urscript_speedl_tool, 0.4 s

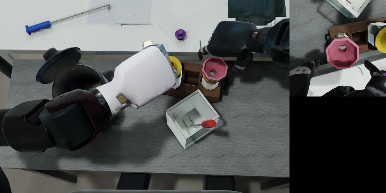R 115 778 332, -2 100 -2, -94 -1 35, 73, tips -1 87 171, -5 176 179, -10 98 117, -31 99 119, -48 100 120. L -28 640 259, -3 80 60, 97 -13 22, 12, tips -7 115 157, -7 155 165, 8 110 110, 33 113 109, 41 115 111. Camera 849, -8 95 31, 100 8 0

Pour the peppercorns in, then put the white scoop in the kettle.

speedl(in_tool([0.002, 0.003, -0.001, 0.02, -0.01, -0.02]), a=5) # right
rq_move(31) # right
set_thumb([0.000, 0.000, 0.000]) # right
set_index([0.000, 0.000, 0.000]) # right
set_middle([0.000, 0.000, 0.000]) # right
set_ring([0.000, 0.000, 0.000]) # right
set_little([0.000, 0.000, 0.000]) # right
speedl(in_tool([-0.025, -0.076, 0.022, -0.17, 0.70, 0.17]), a=5) # left
rq_move(255) # left
set_thumb([0.000, 0.000, 0.000]) # left
set_index([0.000, 0.000, 0.000]) # left
set_middle([0.000, 0.000, 0.000]) # left
set_ring([0.000, 0.000, 0.000]) # left
set_little([0.000, 0.000, 0.000]) # left
